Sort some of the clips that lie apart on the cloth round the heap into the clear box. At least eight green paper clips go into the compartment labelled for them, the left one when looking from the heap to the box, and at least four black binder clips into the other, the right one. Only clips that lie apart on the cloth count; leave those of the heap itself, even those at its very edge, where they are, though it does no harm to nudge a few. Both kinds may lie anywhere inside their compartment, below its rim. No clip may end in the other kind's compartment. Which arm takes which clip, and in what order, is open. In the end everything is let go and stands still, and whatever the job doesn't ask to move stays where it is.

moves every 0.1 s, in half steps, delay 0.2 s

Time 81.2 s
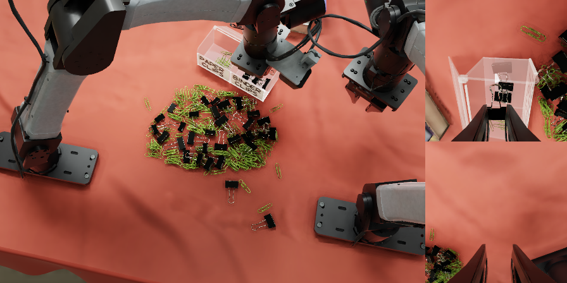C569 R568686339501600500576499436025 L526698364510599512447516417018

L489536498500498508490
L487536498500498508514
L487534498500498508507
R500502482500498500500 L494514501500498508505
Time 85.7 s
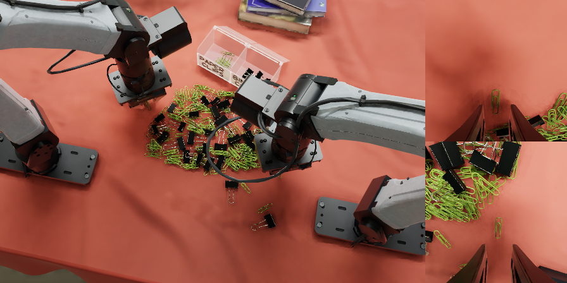C569 R533703316501600499598499520025 L469710351501600501592499540025

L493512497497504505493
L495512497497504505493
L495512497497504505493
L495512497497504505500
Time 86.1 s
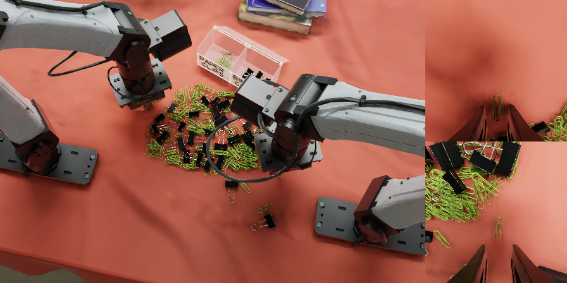C569 R533703316501600499598499520025 L469711351501600500592499540019

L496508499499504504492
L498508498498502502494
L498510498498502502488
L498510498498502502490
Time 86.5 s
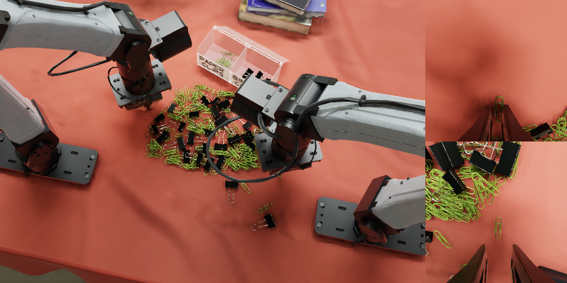C569 R533703316501600499598499520025 L469712351500600500592500539010

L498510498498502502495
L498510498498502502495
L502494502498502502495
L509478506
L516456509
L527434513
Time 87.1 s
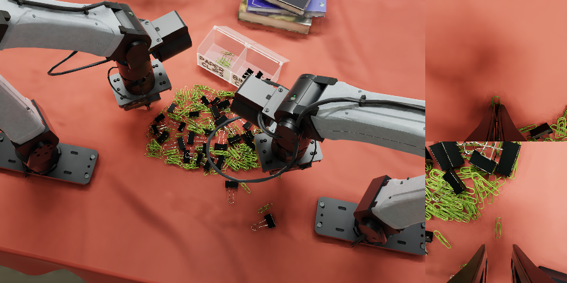C569 R533703316501600499598499520025 L468711351498600499592503538005

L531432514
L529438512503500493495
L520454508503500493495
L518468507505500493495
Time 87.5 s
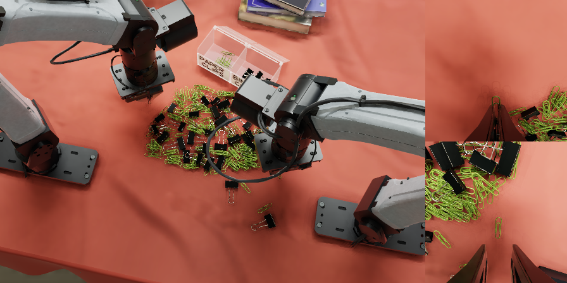C569 R533703316501600499598499520025 L470704352496600498592505538005

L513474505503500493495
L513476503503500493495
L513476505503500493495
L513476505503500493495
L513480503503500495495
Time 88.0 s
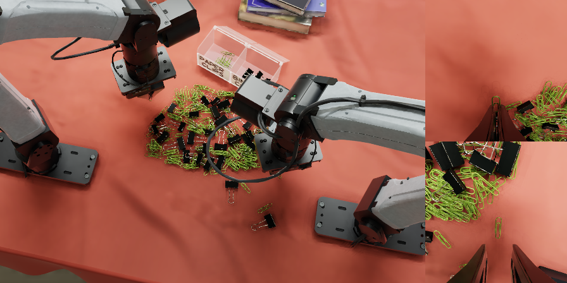C569 R533703316501600499598499520025 L471702352496600498592504538005

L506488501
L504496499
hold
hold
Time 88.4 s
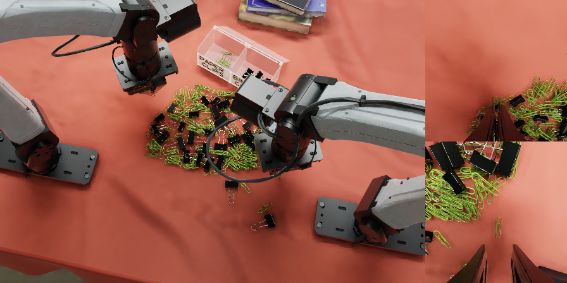C569 R533703316501600499598499520025 L472700353499600499593502538005

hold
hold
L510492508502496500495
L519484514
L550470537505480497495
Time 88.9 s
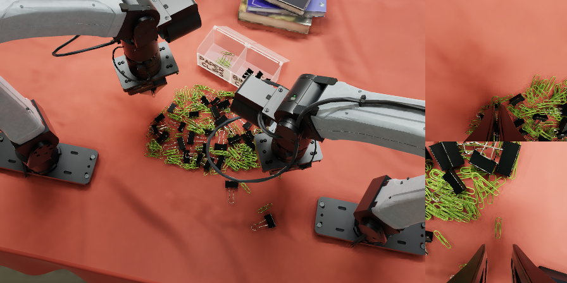C569 R533703316501600499598499520025 L473699353499600499592501538005

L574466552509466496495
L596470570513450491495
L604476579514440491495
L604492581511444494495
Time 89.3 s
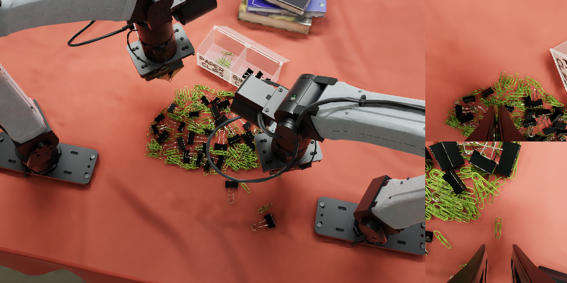C569 R533703316501600499598499520025 L486692361505600504587493549005

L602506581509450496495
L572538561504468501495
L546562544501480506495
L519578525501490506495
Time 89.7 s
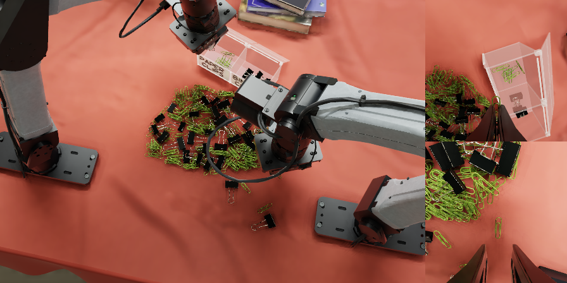C569 R533703316501600499598499520025 L504691373509599510571486569005

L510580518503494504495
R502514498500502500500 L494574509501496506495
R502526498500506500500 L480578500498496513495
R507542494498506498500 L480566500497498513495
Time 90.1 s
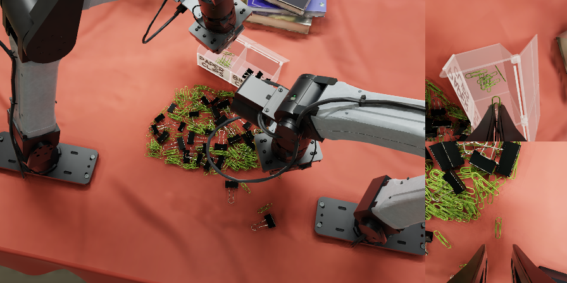C569 R532704316500600500598500520025 L509698376512599512569483571005

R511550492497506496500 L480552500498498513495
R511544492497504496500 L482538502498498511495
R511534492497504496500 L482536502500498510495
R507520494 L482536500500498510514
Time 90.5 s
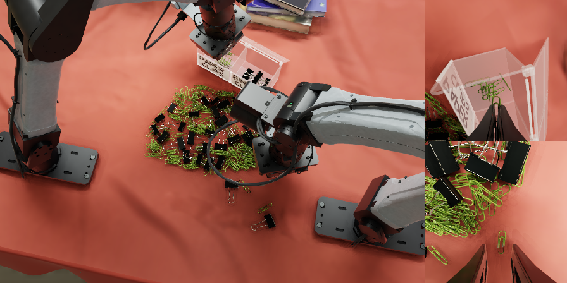C569 R532710316500600500598500518025 L509701376511599512569484571005

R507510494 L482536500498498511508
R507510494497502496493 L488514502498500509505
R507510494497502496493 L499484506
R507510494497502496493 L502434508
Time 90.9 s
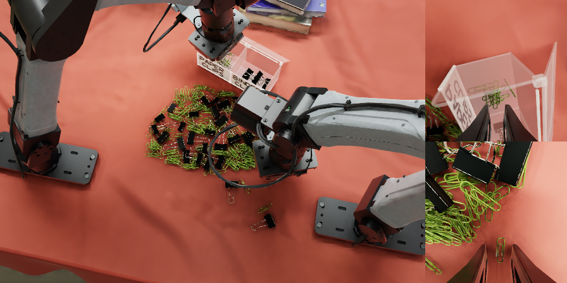C569 R532711316500600500599500517021 L507704376506599511569488571014

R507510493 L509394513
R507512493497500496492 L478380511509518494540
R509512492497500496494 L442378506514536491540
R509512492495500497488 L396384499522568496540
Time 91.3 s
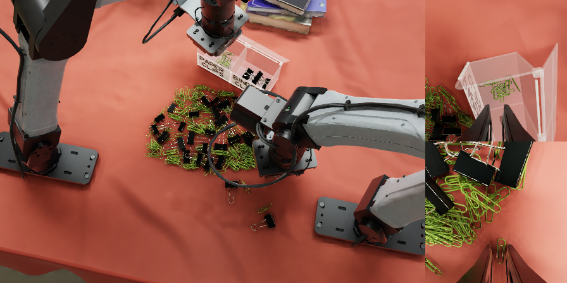C569 R532711317500600501599500517013 L505696375502600509570492571034

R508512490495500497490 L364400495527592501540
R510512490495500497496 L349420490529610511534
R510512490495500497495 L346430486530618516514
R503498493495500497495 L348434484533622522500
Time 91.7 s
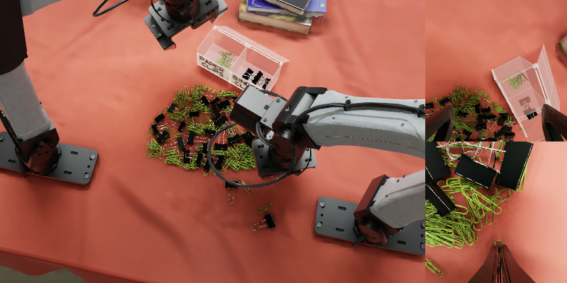C569 R532711317500600501599500517006 L486680374510598517589484542095

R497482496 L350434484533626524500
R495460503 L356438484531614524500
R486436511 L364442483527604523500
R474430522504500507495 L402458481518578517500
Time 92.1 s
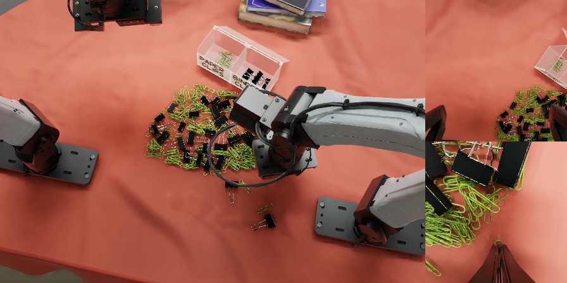C569 R534711316504600498599497517006 L459669372511596527599491489097

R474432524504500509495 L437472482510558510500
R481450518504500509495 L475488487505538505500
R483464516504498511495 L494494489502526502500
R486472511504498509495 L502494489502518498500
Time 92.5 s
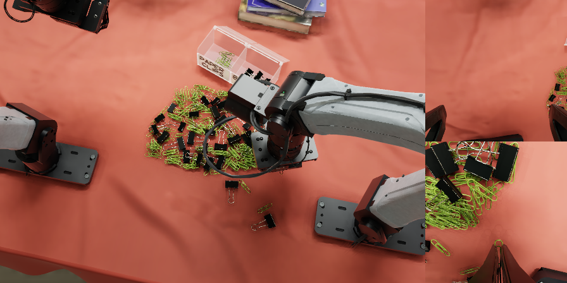C569 R532703317505600498599496516006 L445663371511595531593501463097

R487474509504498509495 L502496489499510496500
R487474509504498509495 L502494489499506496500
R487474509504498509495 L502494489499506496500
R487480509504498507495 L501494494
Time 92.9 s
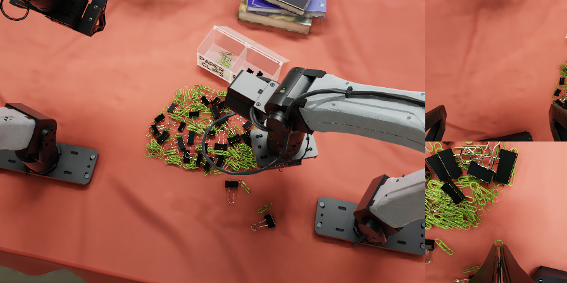C569 R532702318504600498599497516006 L445663370512595530590502457097

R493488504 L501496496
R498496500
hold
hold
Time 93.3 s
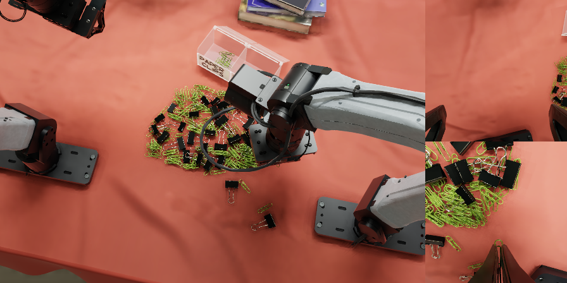C569 R531700319502600500599499517006 L445663369514594530590501456097

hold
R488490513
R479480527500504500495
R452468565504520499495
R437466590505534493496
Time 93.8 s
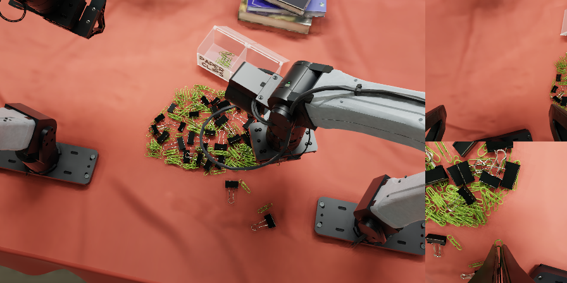C569 R528696322499600501599500515006 L445663369514594530590501456097

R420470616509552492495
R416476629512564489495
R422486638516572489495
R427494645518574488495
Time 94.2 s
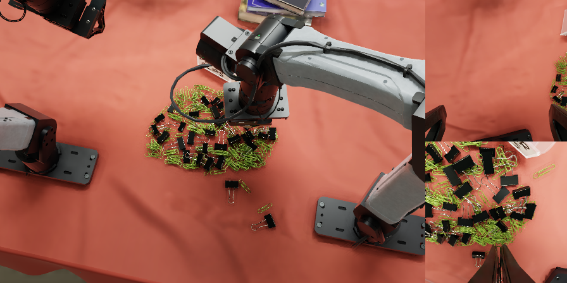C569 R514689338500600503600500497006 L445663369514594530590501456097

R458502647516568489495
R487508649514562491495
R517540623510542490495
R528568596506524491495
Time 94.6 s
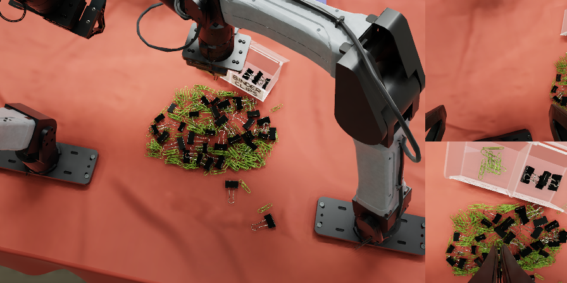C569 R504685362504600509593500464006 L445663369514594530590501456097

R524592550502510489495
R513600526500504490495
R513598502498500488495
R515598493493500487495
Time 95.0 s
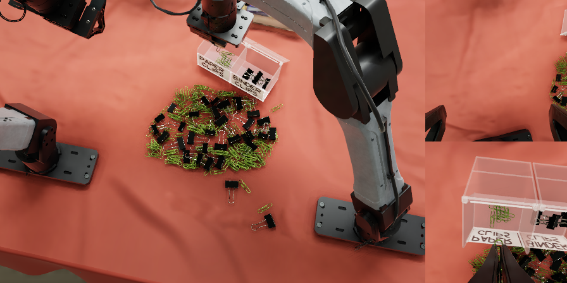C569 R505694375503599514589504454006 L445663369514594530590501456097

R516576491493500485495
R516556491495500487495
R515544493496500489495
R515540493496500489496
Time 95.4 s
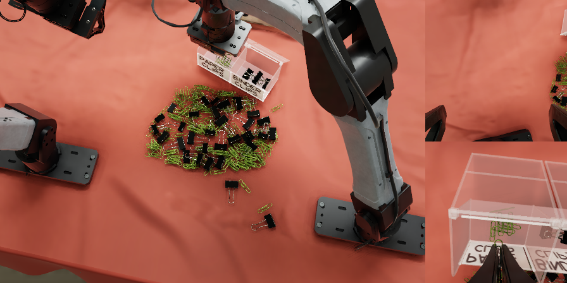C569 R506700375504599513589502454006 L445663369514594530590501456097

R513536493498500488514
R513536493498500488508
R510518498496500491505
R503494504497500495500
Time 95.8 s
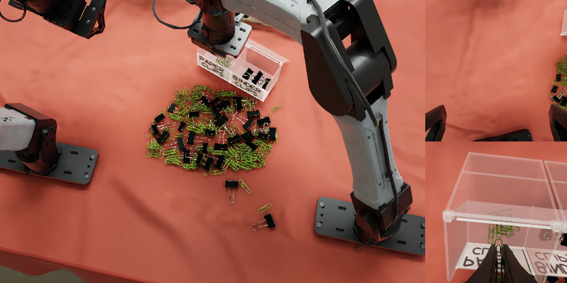C569 R507703375507599512589499454014 L445663369514594530590501456097

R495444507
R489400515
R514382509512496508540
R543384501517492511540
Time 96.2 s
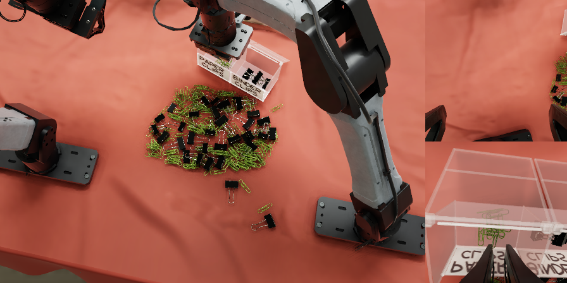C569 R508698374511599508589494454014 L445663369514594530590501456097

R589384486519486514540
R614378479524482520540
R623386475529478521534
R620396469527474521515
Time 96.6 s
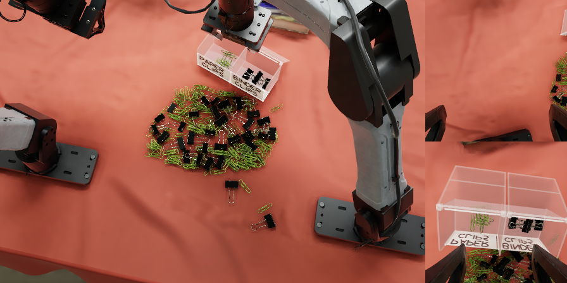C569 R520683372506599515590502457083 L445663369514594530590501456097

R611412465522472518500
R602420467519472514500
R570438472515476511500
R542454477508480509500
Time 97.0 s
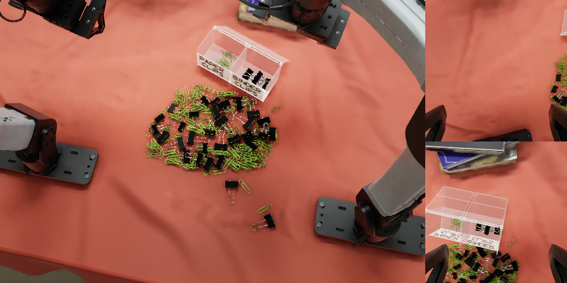C569 R542669369497596528592514464098 L445663369514594530590501456097

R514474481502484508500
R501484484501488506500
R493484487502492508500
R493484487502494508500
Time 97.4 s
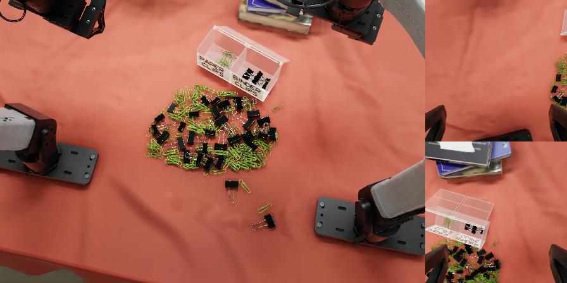C569 R548665368494595531594515471098 L445663369514594530590501456097

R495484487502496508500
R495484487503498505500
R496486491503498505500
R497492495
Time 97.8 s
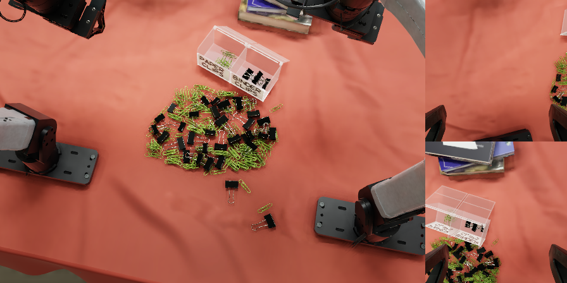C569 R548664367492595532594517472098 L445663369514594530590501456097

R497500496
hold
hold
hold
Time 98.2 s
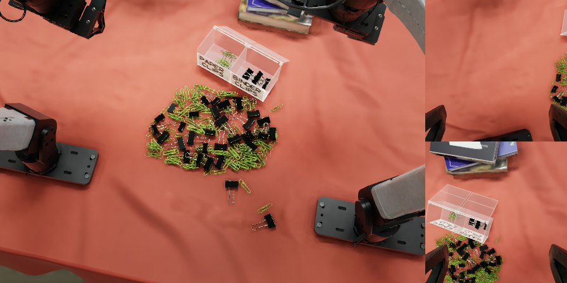C569 R548663366490594532594519473098 L445663369514594530590501456097

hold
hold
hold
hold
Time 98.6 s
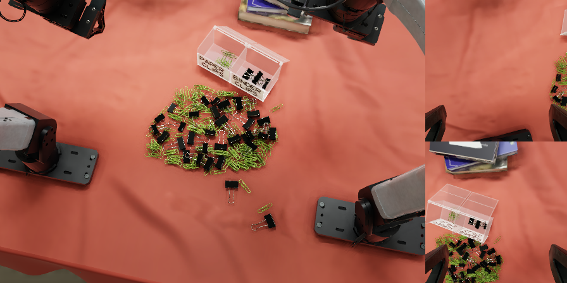C569 R548663366490594532594519473098 L445663369514594530590501456097

hold
hold
hold
hold
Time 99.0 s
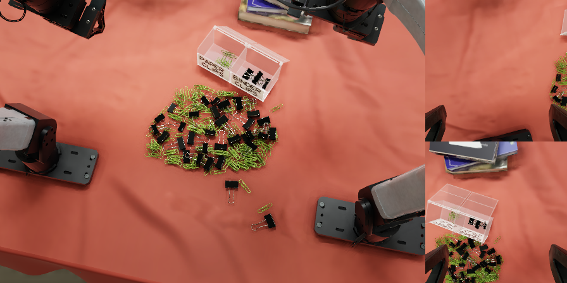C569 R548663366490594531594519473098 L445663369514594530590501456097

hold
hold
hold
hold
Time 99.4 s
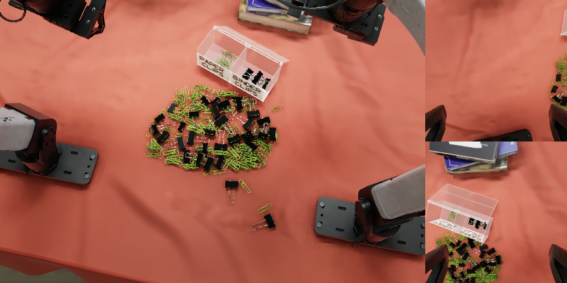C569 R548663366490594531594519473098 L445663369514594530590501456097

done
